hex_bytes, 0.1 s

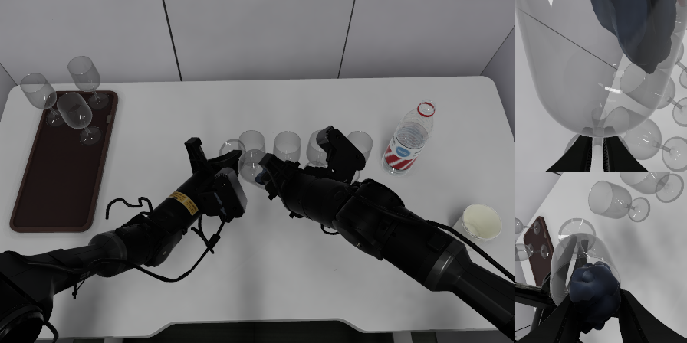R 26 608 304, -43 72 55, 65 67 -36, 27. L -41 676 385, 56 26 79, 32 81 -50, 7. Camera 866, 0 88 47, 100 0 0

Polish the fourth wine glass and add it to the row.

8067F87FE7FF801541FFF7FC7F98057E680C804FFF
